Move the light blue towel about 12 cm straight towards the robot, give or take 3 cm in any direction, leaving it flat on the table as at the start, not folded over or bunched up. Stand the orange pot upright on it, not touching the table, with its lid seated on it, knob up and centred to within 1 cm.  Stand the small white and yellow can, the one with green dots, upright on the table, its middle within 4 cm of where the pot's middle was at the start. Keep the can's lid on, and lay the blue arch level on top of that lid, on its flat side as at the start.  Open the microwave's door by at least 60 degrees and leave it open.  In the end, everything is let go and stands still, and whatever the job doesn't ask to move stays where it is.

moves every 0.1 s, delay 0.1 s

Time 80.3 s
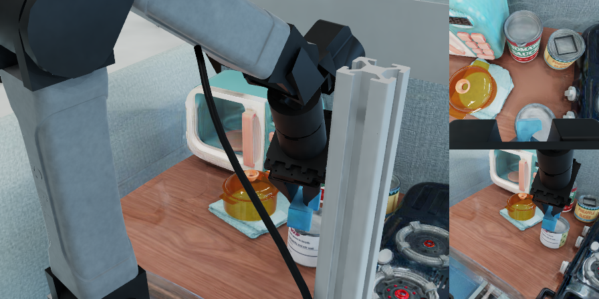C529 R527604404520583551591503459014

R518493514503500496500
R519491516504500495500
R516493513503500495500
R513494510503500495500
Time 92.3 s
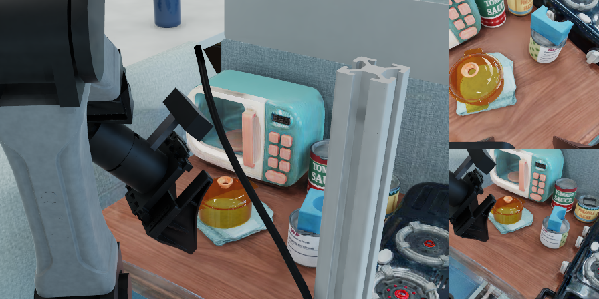C529 R489613401564572525538497408075

R505502532505491495500
R504501530505492496500
R504501527504493497500
R504503525504494497500
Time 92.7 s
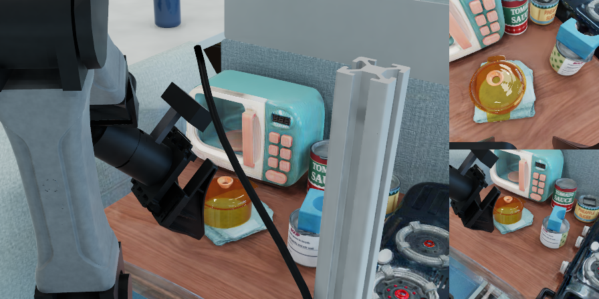C529 R490614409564569533547498412074

R502503523503494498500
R501503520503495498500
R501503518503495498500
R501503517503496499500
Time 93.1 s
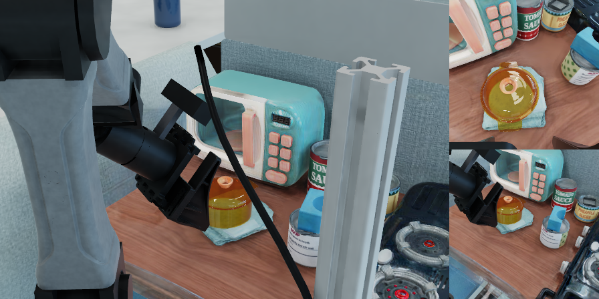C529 R491614414564567537551498414074

R501504516503496499500
R501505515502496499500
R500504512502497499500
R500503510
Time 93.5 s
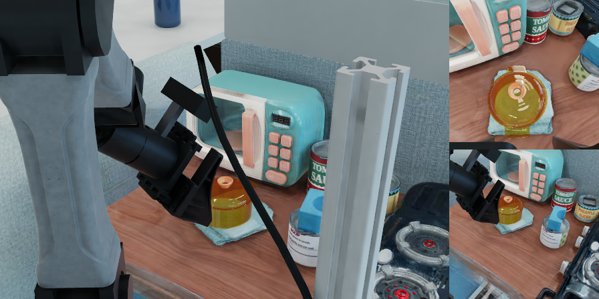C529 R492615417563566540554498416074

R499502508
R499503507
R499503506
R499504506
